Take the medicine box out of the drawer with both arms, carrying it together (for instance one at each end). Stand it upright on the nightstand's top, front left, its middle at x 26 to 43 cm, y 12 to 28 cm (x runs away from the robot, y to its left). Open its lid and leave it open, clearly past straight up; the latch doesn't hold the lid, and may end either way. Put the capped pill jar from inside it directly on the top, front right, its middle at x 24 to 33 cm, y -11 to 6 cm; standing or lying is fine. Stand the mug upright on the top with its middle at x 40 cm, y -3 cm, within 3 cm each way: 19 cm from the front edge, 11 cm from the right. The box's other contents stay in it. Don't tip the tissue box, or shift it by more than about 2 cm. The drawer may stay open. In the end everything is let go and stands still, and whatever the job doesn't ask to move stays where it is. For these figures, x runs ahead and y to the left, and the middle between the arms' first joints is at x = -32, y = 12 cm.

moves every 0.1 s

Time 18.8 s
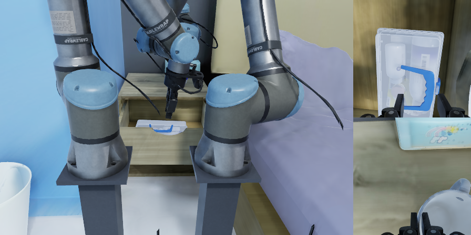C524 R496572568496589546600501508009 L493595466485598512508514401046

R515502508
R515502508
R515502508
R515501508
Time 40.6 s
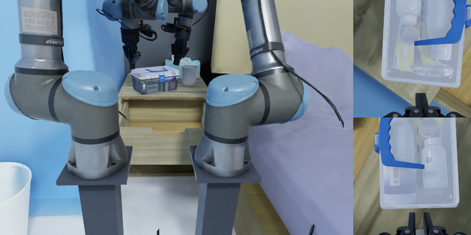C524 R498566561481598489446499584010 L450566529501597522561517423000

R491498486498499508500 L511497495512485495500
R491499486498499509514 L511497495512485495500
R492499486498499509507 L510497495512485494500
R492499486498499509513 L510497495513485495500
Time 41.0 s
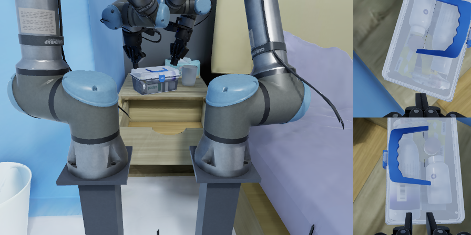C524 R495565557472595487446495584021 L454565528502593536574523437000

R492499486498499508506 L510497495512485495500
R492499486498499509513 L511496495512485495500
R492499487498499509507 L510496495512485494500
R492499486498499509506 L510497495513484494500
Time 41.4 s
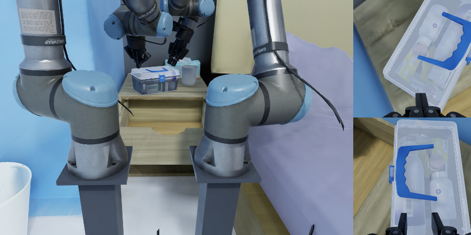C524 R492564551460590484445491583034 L458563526499585552587526459000

R491499486498499508500 L510497495513485494500
R492499486498499509500 L510497495513484495500
R491499486498499509500 L510496495513484495500
R492500486498499509500 L510496495513484494500
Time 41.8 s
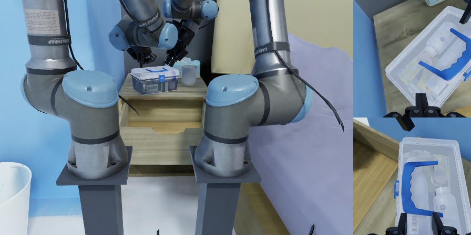C524 R488564546451585481445487583034 L462562524492575565595525483000

R492500486498499509500 L510497495512485494500
R495500490499500506500 L507499496508490496500
R495500491499500506500 L506500497507491497500
R495500491498500505500 L505499497508491497500
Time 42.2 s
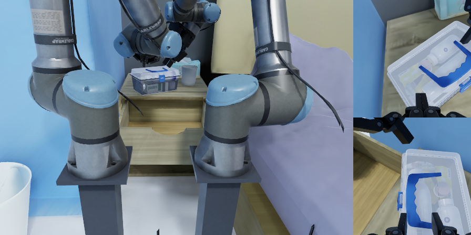C524 R486563543444580479446484583034 L464560523486568572598521499000

R494500490498499506500 L507499496509489497500
R495500491498499505500 L506499496508490497500
R495501492499499505500 L505499497507491497500
R496501492499500505500 L504499497506492497500
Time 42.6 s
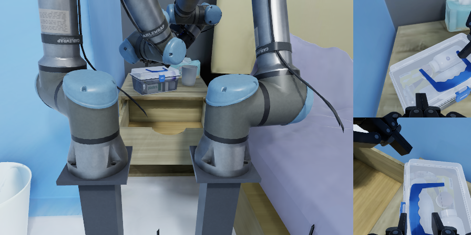C524 R484563540439576477446482583034 L466559522480561577598517512000

R498504495499500503500 L503500498504495498500
R500505498 L501502498
R500507500 L500502499
R500508500 L500502499
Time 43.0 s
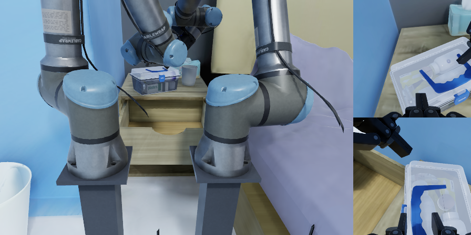C524 R484564539437574477447481583034 L467559522478559578598514517000

R500508499
R500508498
R500507499
R500507499
